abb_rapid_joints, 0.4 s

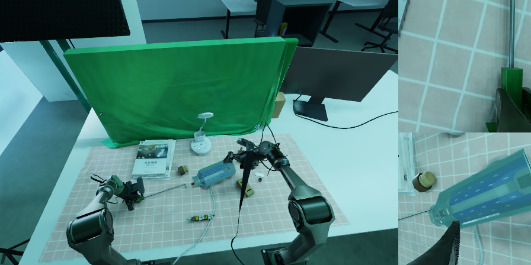R joints 4 100 -79 33 59 -3, 394 -166 165, 25 48 -84, -6 -86 -51, 99. L joints 14 100 -57 -16 52 102, 305 336 32, 5 -22 -97, -96 -27 1, 14. Camera -42 31 916, 66 -4 -75, -8 -100 -2
T_ROB_R: MoveAbsJ [3.9,100.1,-79.4,33.2,59.5,-2.9], vmax, fine, tool0;
T_ROB_R: g_MoveTo 98.9;
T_ROB_L: MoveAbsJ [13.6,100.4,-57.5,-15.6,51.6,101.6], vmax, fine, tool0;
T_ROB_L: g_MoveTo 13.9;

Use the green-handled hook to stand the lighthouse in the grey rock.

T_ROB_R: g_MoveTo 99.8;
T_ROB_L: MoveAbsJ [10.4,94.1,-51.7,-15.1,50.5,93.7], vmax, fine, tool0;
T_ROB_L: g_MoveTo 0.0;
